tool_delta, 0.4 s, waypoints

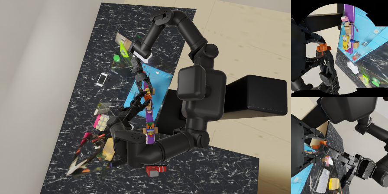R 10 993 207, 35 25 -90, -91 31 -27, 52. L 13 996 201, 54 57 62, -40 -47 78, 53. Camera 1259, 0 98 19, 100 0 0

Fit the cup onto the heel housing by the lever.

R500500500500500500493 L500500499500500500512
